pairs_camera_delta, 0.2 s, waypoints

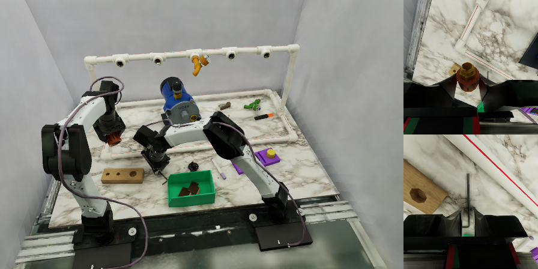R -189 147 1097, -31 42 85, 73 -47 50, 20. L -362 6 1025, -31 35 88, 79 -43 44, 52. Camera 886, 0 -72 -70

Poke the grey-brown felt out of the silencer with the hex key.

R: grip=+1 | L: position x=+0 y=+0 z=+0 grip=-41
